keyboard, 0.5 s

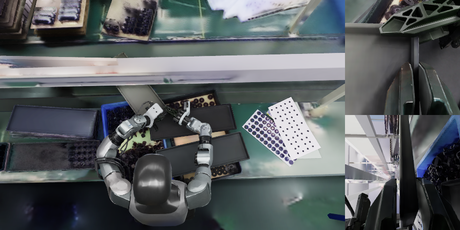R -32 981 392, -83 5 55, 6 100 -1, 17. L -48 977 352, 63 65 43, 58 -4 -81, 6. Camera 1110, 0 94 35, 100 0 0

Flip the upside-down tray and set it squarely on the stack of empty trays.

R> a1 r1 z26 L> w1 x6
